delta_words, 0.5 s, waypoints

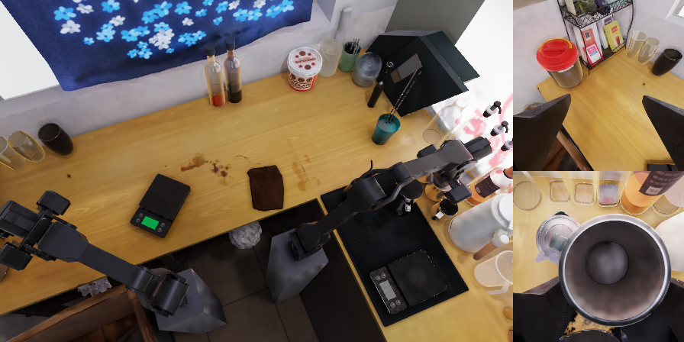R 581 1021 455, 30 94 13, 41 -1 -91, 76. L -573 852 255, -72 62 31, 40 1 91, 86. Camera 1143, 0 90 43, 100 0 0

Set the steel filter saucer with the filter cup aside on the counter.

R left 160 down 1 away 129 ccw 25 close 11 L right 0
